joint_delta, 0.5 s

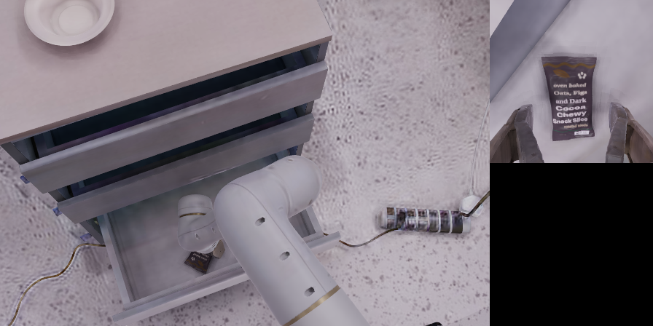R joints 18 84 31 74 -61 37 -61, 545 40 176, 0 0 -100, 69 72 1, 88. Camera 172 43 1789, 33 -10 -94, -30 -95 0

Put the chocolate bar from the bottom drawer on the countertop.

R507519495483499498499443
